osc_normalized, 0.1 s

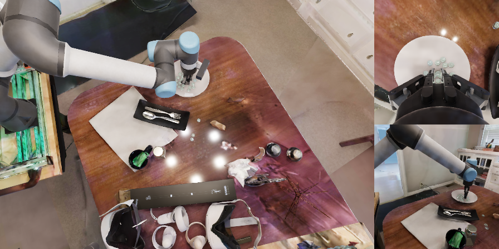R 789 -28 40, 0 0 -100, -67 -75 0, 18. Camera 637 -489 948, 8 26 -96, 96 -29 0

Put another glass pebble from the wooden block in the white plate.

[0.000, 0.000, 0.000, 0.000, 0.000, 0.000, 0.92]
